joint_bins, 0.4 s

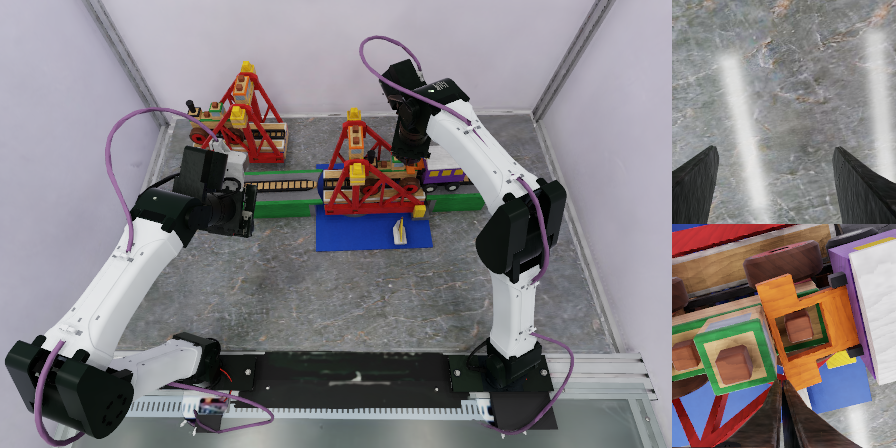R joints 26 120 121 -68 19 37, 431 -131 186, 48 -12 -87, -26 -97 -1, 0. L joints -16 67 63 -50 -3 -5, 269 234 181, 56 -11 -82, -18 -98 0, 54. Camera -110 4 850, 49 3 -87, 1 -100 -3

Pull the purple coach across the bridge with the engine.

127 128 127 129 128 128 0 128 128 128 128 128 128 163
